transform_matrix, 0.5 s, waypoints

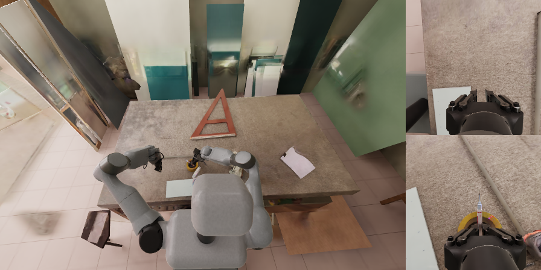R 597 122 59, 17 47 -86, 94 -34 0, 10. L 491 352 136, 0 0 -100, 100 2 0, 21. Camera -91 5 1337, 62 0 -79, -1 -100 -1
right matrix: 0.293 0.940 0.173 0.597 0.814 -0.340 0.471 0.122 0.502 0.003 -0.865 0.059; gripper: 0.010
left matrix: -0.015 1.000 0.001 0.491 1.000 0.015 -0.002 0.352 -0.002 0.001 -1.000 0.136; gripper: 0.021

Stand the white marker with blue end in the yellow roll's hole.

right matrix: 0.292 0.941 0.171 0.595 0.814 -0.338 0.472 0.124 0.502 0.001 -0.865 0.050; gripper: 0.000
left matrix: -0.016 1.000 0.000 0.491 1.000 0.016 -0.001 0.352 -0.001 0.000 -1.000 0.136
